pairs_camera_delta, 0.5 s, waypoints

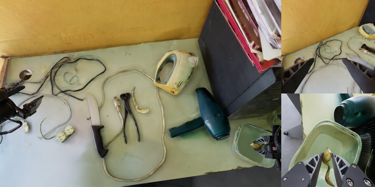R 444 201 728, -26 22 94, 0 -97 23, 24. L -405 1 709, 36 -46 81, 89 43 -16, 82. Camera 799, 0 -40 -91

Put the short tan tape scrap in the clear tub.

R: position x=-3 y=+7 z=+23 rotation rx=-0.3 ry=+0.0 rz=-0.1 grip=+14
